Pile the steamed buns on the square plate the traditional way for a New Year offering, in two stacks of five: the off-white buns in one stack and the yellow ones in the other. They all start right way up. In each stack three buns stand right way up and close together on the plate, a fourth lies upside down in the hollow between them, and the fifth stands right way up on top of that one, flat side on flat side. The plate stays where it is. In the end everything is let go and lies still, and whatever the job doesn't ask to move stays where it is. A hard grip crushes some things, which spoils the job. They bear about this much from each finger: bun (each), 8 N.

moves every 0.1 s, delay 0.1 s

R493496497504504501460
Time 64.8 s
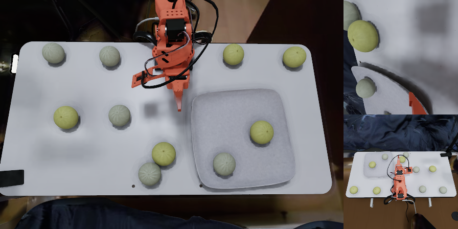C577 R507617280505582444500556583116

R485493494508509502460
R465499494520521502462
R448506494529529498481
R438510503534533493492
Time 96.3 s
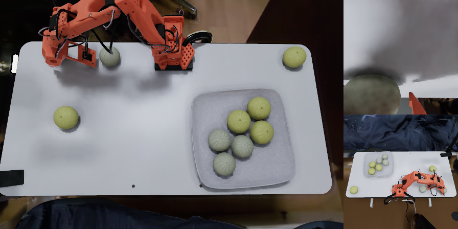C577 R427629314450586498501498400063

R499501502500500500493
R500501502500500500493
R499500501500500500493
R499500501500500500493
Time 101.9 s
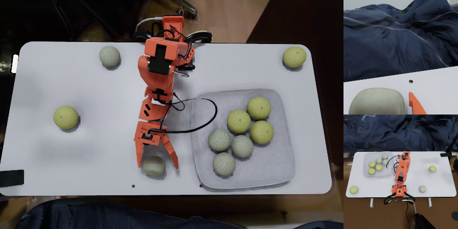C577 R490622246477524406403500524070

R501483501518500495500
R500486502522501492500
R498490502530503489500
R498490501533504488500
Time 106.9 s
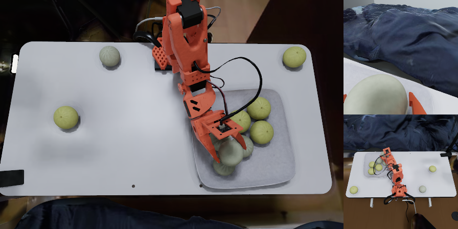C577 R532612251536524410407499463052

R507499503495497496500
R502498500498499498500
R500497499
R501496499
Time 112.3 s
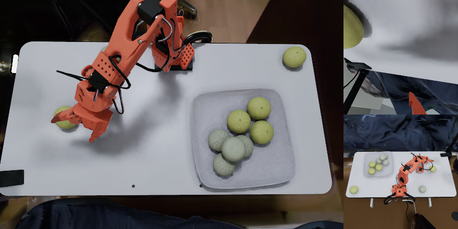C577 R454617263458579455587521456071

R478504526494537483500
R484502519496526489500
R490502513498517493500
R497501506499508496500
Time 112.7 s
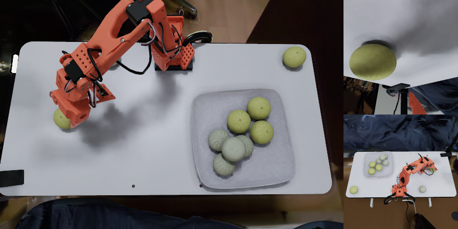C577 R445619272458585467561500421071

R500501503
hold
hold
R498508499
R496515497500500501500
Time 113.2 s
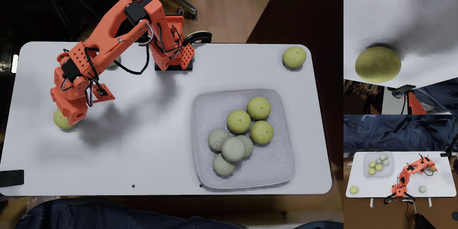C577 R445620273459586469558498418071

R495520497
R495522497
R497519498501500499495
R498513499501500500495
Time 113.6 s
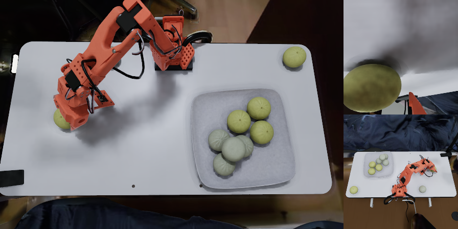C577 R443627272459586469558498418071

R497505500500500501493
R498502502500501500493
R498500502500501501493
R498500501500501501493
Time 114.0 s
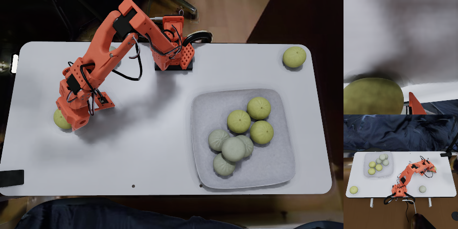C577 R442630272458586470557498418062

R499500500500500500493
R500500500500500500494
hold
hold
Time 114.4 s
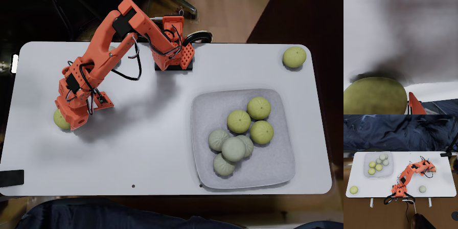C577 R442630272458585470556498417055

hold
R501493498500498501495
R502486497500497501506
R506483491503484508500
R507481484505472517500
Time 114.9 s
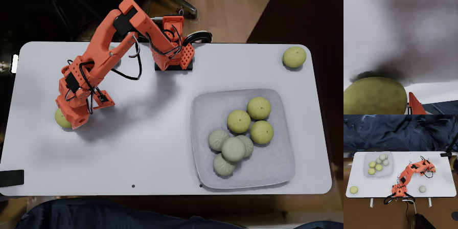C577 R443629273459586470559500419055

R514485479507463522500
R517489479509460524500
R519491479509460525500
R519492480509461527500
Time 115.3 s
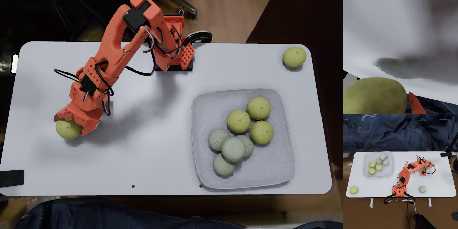C577 R448625266454579459587531462055

R520493481509462528500
R521493482509463530500
R522494483509464530500
R522495483510465531500
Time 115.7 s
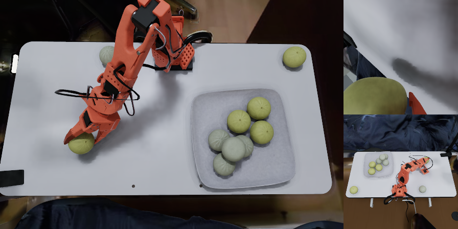C577 R457625259452568444573566517055

R522495484509466533500
R524496486508467533500
R525498487509468534500
R525499488509469535500
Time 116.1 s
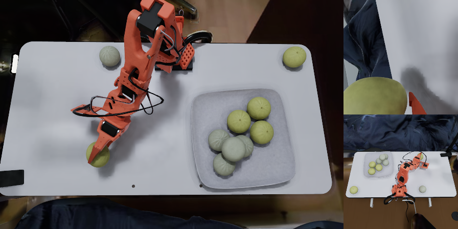C577 R465623253454553429516584552055

R526499489507471536500
R527499490506472538500
R528499491506473539500
R528499492506475539500
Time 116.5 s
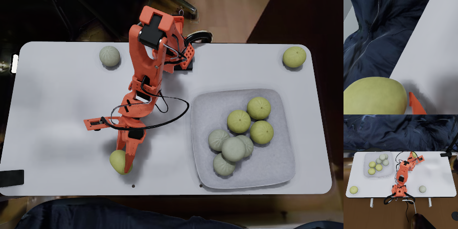C577 R475622249461538416449567554055

R527499494504477540500
R527499495502478541500
R524500496501482535500
R521499496500486529500
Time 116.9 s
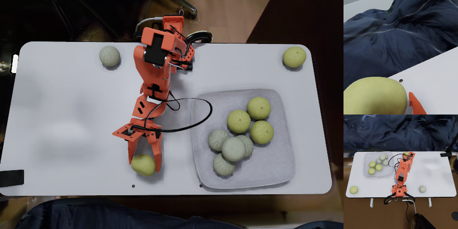C577 R486622247471522407408520533055

R512504497499492517500
R505509498499497506500
R502509499
R502506499
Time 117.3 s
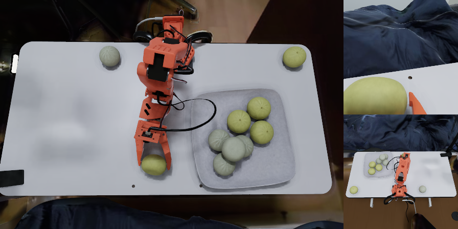C577 R490625247477518405403500524055

R501501498498499501520
R501498498498499501520
R501498499499499501515
hold
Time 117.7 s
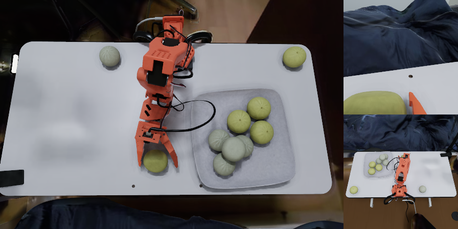C577 R490626246477517404403500524072

hold
hold
hold
hold
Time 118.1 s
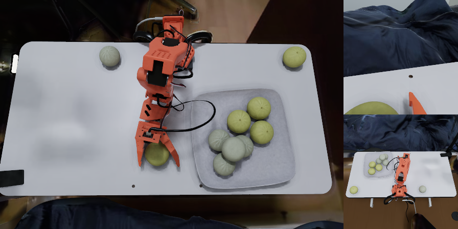C577 R490626246477517404403500524074

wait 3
R497500501501501500500
R494501503502503499500
R497498502502501499500
R501492500
R502482509505501497500
R502474518510502494500
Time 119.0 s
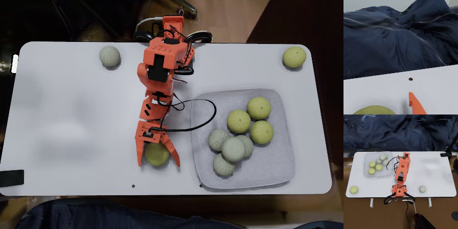C577 R490623247477519405403500524074

R503480532517504490500
R504490539522505489500
R503497537519505490500
R504499533516504491500
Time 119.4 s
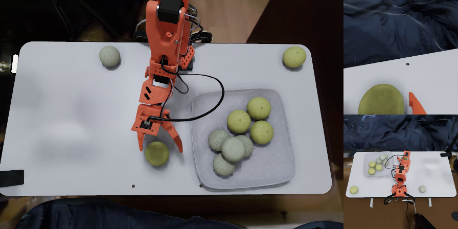C577 R491618255477541412403502526074

R504500530515504491500
R501499518508504494500
R499497507501503498500
R498500503
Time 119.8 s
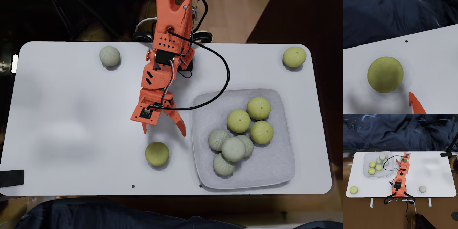C577 R493618264479556419404505528074

R498501502
R498501502
R498501502
R498501501
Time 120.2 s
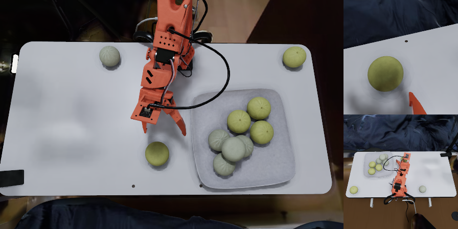C577 R493618264479556420404505529074

hold
hold
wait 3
R501502496506498500500
R501504492512496500500
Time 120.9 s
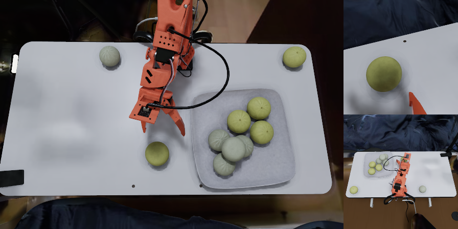C577 R493618264479557420405506530074

R499511486525495498500
R497517482534494495500
R495521482532495495500
R494523485526497496500
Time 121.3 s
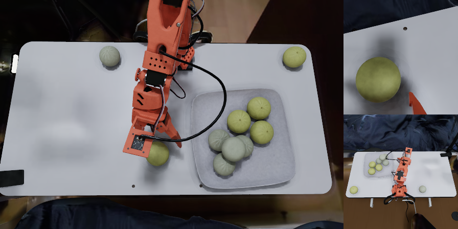C577 R491622258485582444404501528074

R497519491514498498495
R499513495503498500495
R503506497500497501493
R507503498501496500493
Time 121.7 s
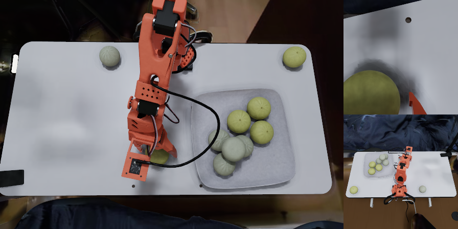C577 R490628254489590459403500526070

R506501498500496500493
R504501499500497500493
R504501499500497500493
R504501499500497500493
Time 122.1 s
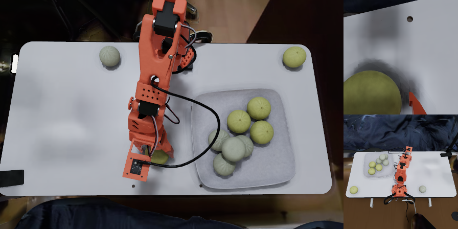C577 R490629254489591459403500525061

R503501499500498500493
R502501499500498500494
hold
hold
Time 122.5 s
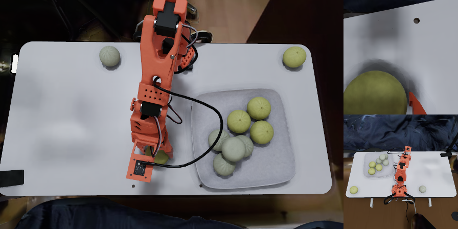C577 R492629254490590458403500523054

hold
R501493500500500500495
R500486500500500500506
R511474496498495500500
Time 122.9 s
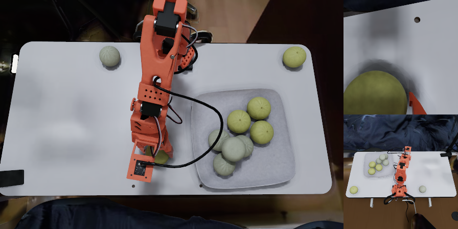C577 R492629254491591460403500522054

R521463491495490501500
R535460490494485500500
R543462492495483500500
R548465495495480499500
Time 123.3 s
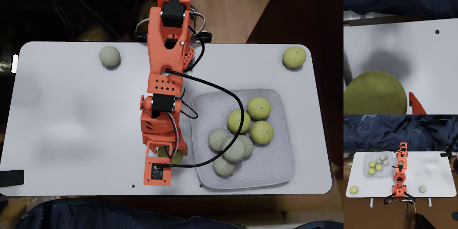C577 R502617253497591459400500507054

R550467498494479499500
R552472505494479499500
R553476510495478498500
R552482516495478498500
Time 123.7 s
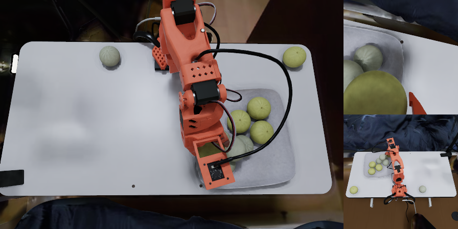C577 R522607254510590457403499476054

R552486520495477497500
R550494525496477497500
R549499528496477497500
R537511525496482496500
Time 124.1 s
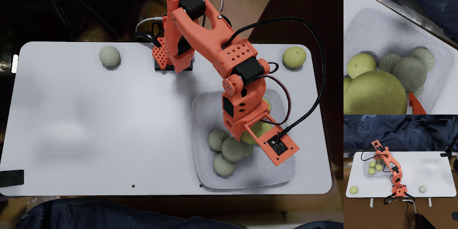C577 R542605262525588460416499446054

R527522521497487497500
R513520513499494498500
R505512505
R501505501
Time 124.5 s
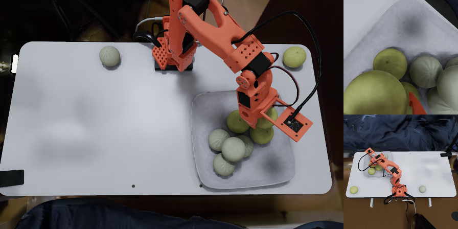C577 R551613269533587463426500433054

hold
R502498500
R502497500
R502497500
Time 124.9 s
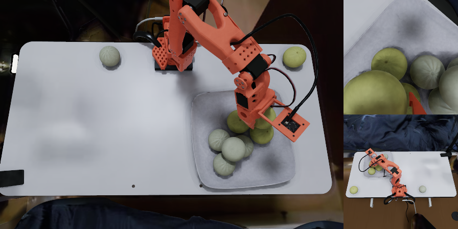C577 R551614269533587463425500433054

R501498500
hold
R501503500499498501500
R501506500498497501500
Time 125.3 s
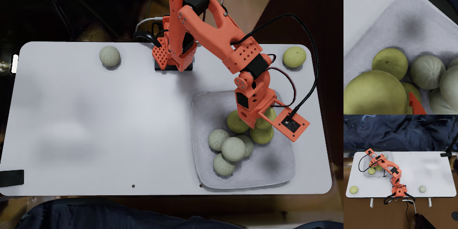C577 R551614269534586462425500434054

R500509500
R500510500
R500509500
R499507500
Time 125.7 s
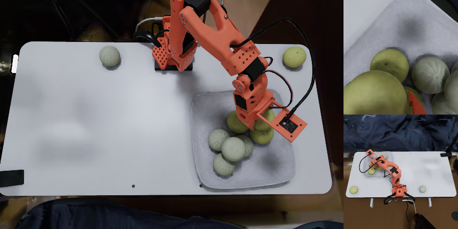C577 R552617269535586461426500433054

R499504500500499501514
R500502501500498501508
R500501500500499501505
hold
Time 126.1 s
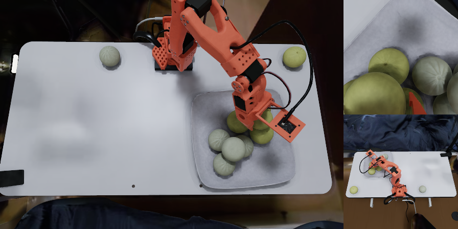C577 R552618269535586461426500433063

hold
hold
hold
hold
hold
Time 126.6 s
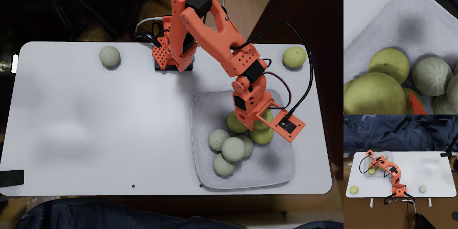C577 R552618269535586462426499432063

hold
R497499499500501500500
R496498496500503500500
R494489497500503500500
R493480498500503500500
R473476485500514499505
R454477473499524499505
R439484472500530499500
